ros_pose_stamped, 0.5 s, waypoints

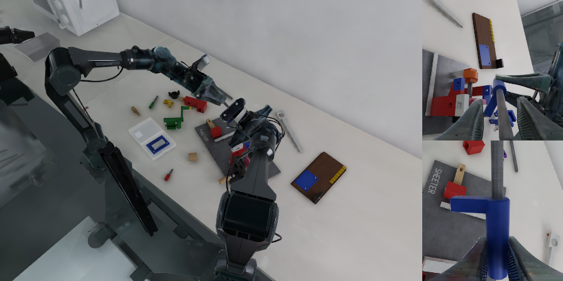R 338 -58 214, 45 56 -69, 88 -18 43, 17. L 327 36 268, 35 -80 -49, -16 -57 81, 30. Camera -153 -356 907, 44 39 -81, 67 -75 0
right_pose: {position: {x: 0.3384, y: -0.0578, z: 0.2139}, orientation: {x: -0.661, y: -0.640, z: -0.389, w: 0.048}}
right_gripper: {position: 0.0168}
left_pose: {position: {x: 0.3270, y: 0.0364, z: 0.2684}, orientation: {x: 0.864, y: 0.014, z: 0.196, w: 0.464}}
left_gripper: {position: 0.0300}

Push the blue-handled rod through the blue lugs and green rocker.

right_pose: {position: {x: 0.3381, y: -0.0578, z: 0.2138}, orientation: {x: -0.661, y: -0.639, z: -0.389, w: 0.048}}
right_gripper: {position: 0.0000}
left_pose: {position: {x: 0.3320, y: 0.0259, z: 0.2644}, orientation: {x: 0.863, y: 0.008, z: 0.204, w: 0.462}}
left_gripper: {position: 0.0298}
